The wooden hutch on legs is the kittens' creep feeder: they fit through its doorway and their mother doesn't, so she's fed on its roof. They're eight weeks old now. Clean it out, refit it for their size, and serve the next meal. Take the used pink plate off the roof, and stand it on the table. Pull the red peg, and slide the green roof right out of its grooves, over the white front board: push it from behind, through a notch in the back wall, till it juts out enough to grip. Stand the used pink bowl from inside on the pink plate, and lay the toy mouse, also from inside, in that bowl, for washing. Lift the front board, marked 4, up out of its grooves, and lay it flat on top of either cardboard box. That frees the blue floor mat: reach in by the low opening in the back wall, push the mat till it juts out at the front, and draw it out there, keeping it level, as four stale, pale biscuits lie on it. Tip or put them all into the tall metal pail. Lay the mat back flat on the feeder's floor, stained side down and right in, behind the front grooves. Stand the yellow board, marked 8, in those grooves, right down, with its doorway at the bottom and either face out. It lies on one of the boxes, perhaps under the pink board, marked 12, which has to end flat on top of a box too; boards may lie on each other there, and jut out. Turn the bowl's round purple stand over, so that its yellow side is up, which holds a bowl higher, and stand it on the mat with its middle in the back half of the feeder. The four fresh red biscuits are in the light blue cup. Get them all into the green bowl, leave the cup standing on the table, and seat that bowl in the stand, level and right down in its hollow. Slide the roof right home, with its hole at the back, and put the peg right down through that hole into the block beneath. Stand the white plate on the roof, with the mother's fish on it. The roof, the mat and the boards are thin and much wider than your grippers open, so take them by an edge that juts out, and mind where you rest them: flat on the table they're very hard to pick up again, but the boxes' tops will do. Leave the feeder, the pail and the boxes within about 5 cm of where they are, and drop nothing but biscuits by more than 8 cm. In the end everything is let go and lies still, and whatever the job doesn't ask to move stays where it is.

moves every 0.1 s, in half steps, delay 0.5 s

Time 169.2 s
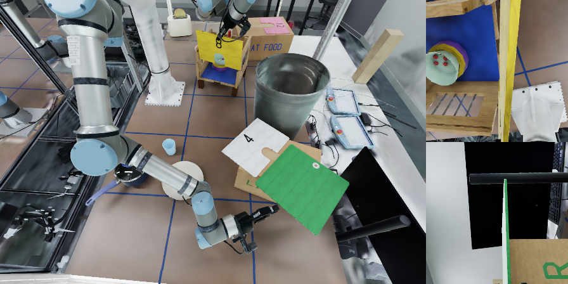C555 R563693304593500536500600500024 L508639528456583534458514410005

L500502504
hold
hold
hold
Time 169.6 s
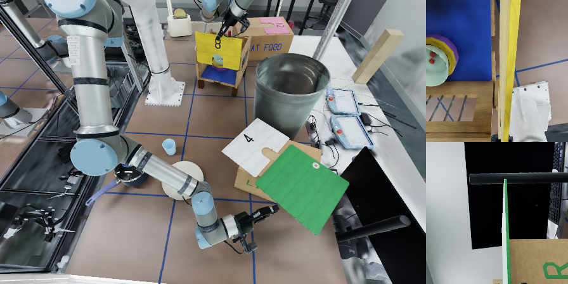C555 R563693304593500536500600500024 L508643537450585519466501406005

hold
L505498511502500504495
L509496521505500507495
L511498525507500507495
